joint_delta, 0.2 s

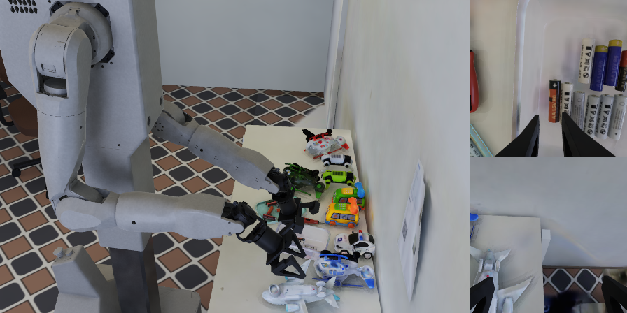R joints 6 -9 1 98 -1 -39 0, 599 -274 281, 80 -5 -59, 3 -99 13, 90. L joints 8 -1 -14 -63 11 50 -17, 573 112 65, 35 8 -93, -8 -99 -11, 19. Torso joints -36. Base. Camera 593 -1277 1303, -14 81 -56, 99 17 0

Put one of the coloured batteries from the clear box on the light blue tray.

R500500500500500500500499 L508500499517500497497501 B500500500
